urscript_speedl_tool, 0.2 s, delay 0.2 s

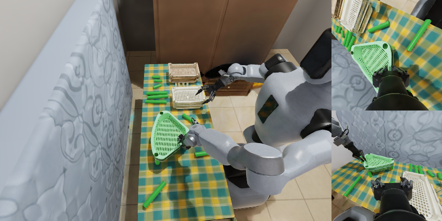R 228 916 781, -76 58 -29, -35 1 94, 90. L 83 994 478, -23 93 28, 60 36 -71, 14. Camera 1119, 0 80 60, 100 0 0

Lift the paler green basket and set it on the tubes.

speedl(in_tool([0.000, 0.000, 0.000, 0.00, 0.00, 0.00]), a=5) # right
rq_move(0) # right
speedl(in_tool([0.002, -0.011, -0.034, -0.01, -0.01, 0.00]), a=5) # left
rq_move(255) # left
